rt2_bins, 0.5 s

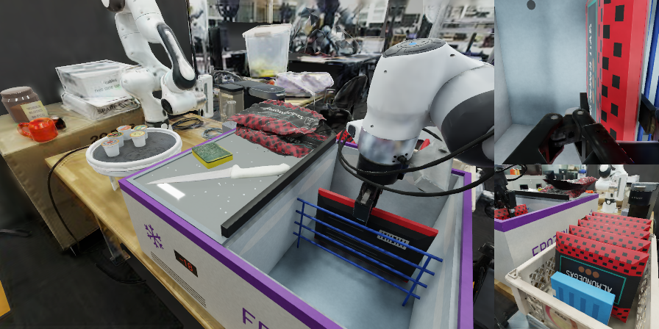R 414 174 187, 3 -13 -99, -21 97 -14, 49. Camera 258 629 553, 68 -53 -50, -62 -78 -1

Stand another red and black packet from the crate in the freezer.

0 124 127 186 129 128 121 114
